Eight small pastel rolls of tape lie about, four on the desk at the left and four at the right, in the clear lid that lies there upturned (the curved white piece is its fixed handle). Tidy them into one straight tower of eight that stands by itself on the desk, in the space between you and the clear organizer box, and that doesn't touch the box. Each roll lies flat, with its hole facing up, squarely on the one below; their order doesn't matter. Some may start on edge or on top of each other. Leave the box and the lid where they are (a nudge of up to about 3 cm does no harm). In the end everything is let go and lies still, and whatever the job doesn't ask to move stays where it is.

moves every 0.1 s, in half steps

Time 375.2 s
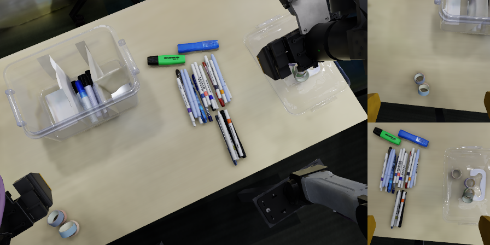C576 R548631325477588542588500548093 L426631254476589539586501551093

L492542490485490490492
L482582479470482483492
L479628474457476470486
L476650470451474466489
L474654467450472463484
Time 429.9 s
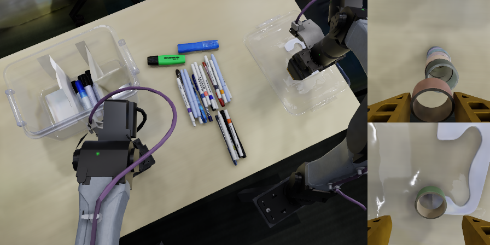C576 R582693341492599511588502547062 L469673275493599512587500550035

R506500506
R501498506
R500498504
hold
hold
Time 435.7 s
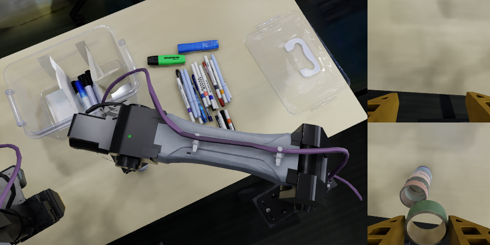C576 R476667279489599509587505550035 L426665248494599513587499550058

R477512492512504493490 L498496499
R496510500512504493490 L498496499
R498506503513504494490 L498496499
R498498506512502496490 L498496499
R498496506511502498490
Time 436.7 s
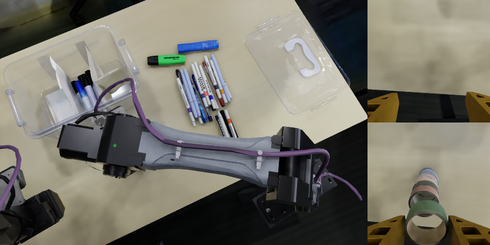C576 R473670278492599511588502548035 L426664248493599513587499550058

R502494504508500498490
R506496502
R506498502
R506500502
hold
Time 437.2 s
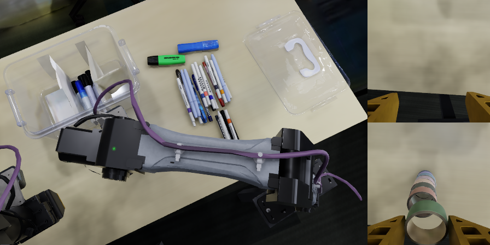C576 R474670279492599514588500548035 L426664248493599513587499550058

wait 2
R495504497
R487510494499500502490
R485516493
R483522494
R484524495
R488524497
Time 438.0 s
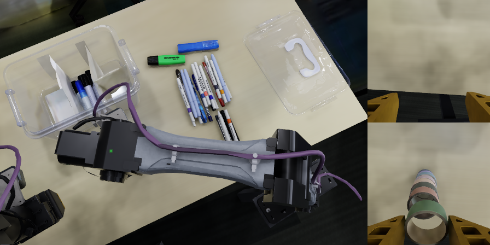C576 R473671278494599514588498548035 L426664248493599513587499550058

R489524498
R492524497499500502490
R489518498
R489514498
R489514498
R489514498
R489514498
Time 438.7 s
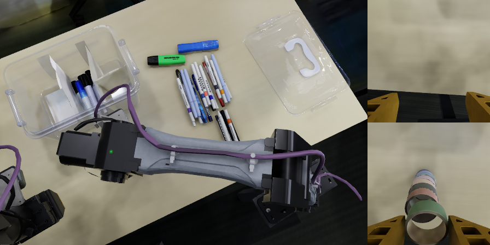C576 R474673278495599514588498548035 L426664248493599513587499550058

R489514498
R489510498
R492506497
R495504497
R498504499
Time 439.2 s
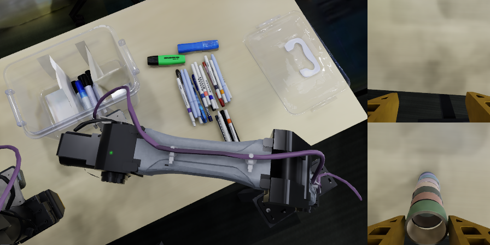C576 R472674278493599514588499548035 L426664248493599513587499550058

R501504498
hold
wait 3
R501500498500500500526
R500500500500500500526
R498500499499500502523
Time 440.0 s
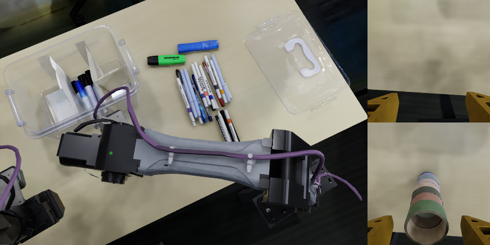C576 R473674278493599514588499548060 L426664248493599513587499550058

hold
hold
hold
R514482497499500494500
R527468496498500489500
R511444498499498494500
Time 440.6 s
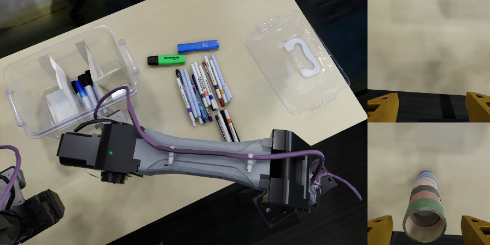C576 R473673278494599514588499548060 L426664248493599513587499550058

R494426498499494502500
R512434510500492504500
R545450519500490500500
R598464537499490494500
R634454554498490496500
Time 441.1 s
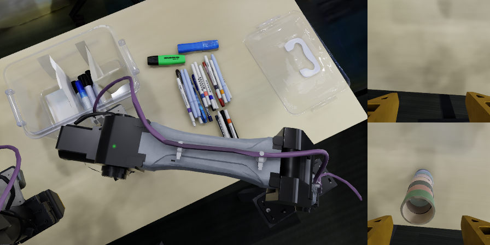C576 R478668280495599513587498550060 L426664248493599513587499550058

R649442565499494502500
R641440565502496508500
R613454549502496508500
R589468536501498506500
R547476519501496506500
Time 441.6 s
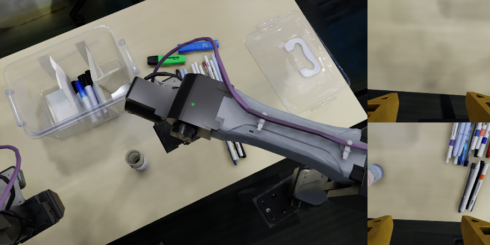C576 R502662292495599514589498546060 L426664248493599513587499550058

R523482508501494506500
R510482499501492506500
R507480500500492507500
R507478500500494507500
R507478500500494507500
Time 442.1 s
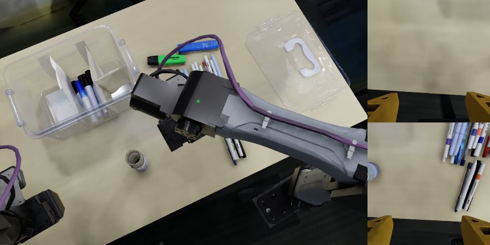C576 R503662292495599513588498547060 L426664248493599513587499550058

R506480502501496506500
R504484500
R503492499
hold
hold
